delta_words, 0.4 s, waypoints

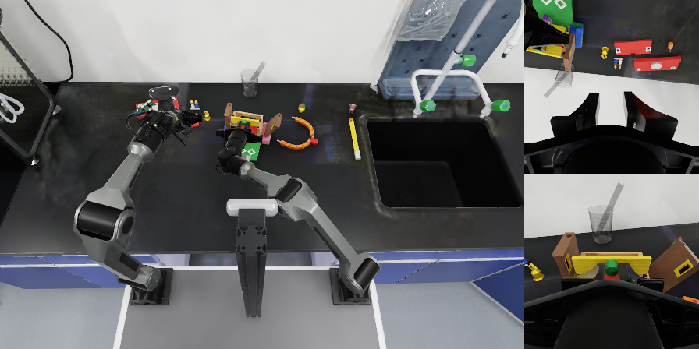R -51 929 742, 17 33 93, 98 0 -18, 16. L -236 770 637, 1 74 68, -99 8 -8, 29. Camera 1038, 2 87 50, 100 -2 0

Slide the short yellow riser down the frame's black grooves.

R left 3 down 17 near 2 tipnear 1 ccw 1 close 16 L right 0 open 1
